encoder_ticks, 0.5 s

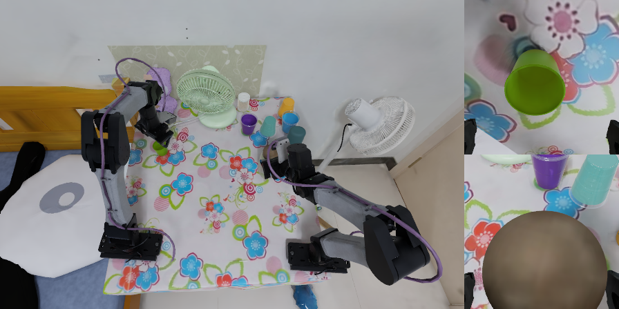R joints 27 69 28 4 0 0, 307 -156 131, 72 36 -59, 45 -89 0, 88. L joints -3 119 96 -71 0 30, 382 292 97, -6 0 -100, -54 -84 3, 89. Camera -175 -13 909, 53 1 -85, 6 -100 3
2351,2829,2364,2099,2050,2048,88,2019,3397,3143,1241,2050,2389,89

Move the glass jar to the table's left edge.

2351,2875,2379,2155,2052,2046,90,2020,3376,3159,1234,2051,2390,89
